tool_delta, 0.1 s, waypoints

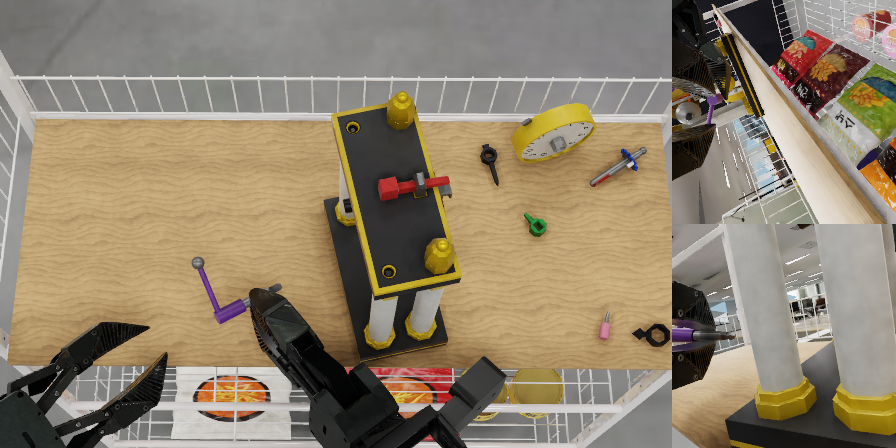R -71 951 280, -62 14 77, -5 97 -22, 7. L -170 944 237, 71 25 66, -54 -41 74, 26. Camera 1025, 0 94 35, 100 0 0

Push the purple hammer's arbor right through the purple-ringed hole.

R500500500500500500495 L501497500502499482501
